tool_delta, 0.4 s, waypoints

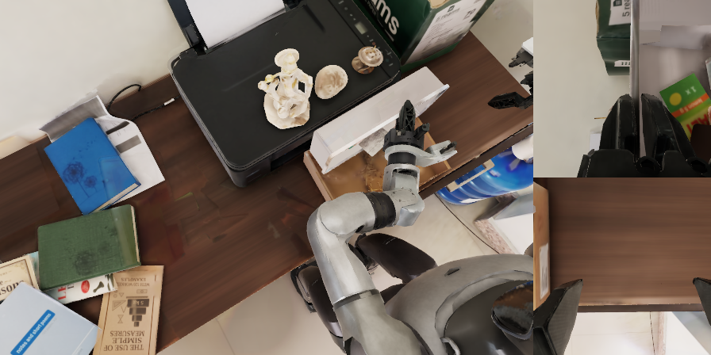R 495 590 357, -12 93 35, 85 -8 52, 81. L 270 570 315, 20 2 98, -2 100 -2, 6. Camera 763, -1 96 28, 100 1 0

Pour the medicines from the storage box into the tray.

R500500500500500500501 L523493481525501521494
